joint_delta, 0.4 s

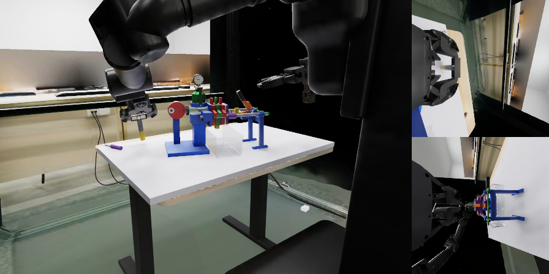R joints 71 -92 -32 -136 128 15 -8, 314 -73 236, 37 89 -27, -92 39 0, 7. L joints -41 65 -61 -92 78 9 6, 602 311 106, 81 -29 -51, -27 -96 11, 62. Camera -407 690 313, 79 -55 -26, -57 -82 0

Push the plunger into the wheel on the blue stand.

R500500500500500500500499 L526563530513653508359459
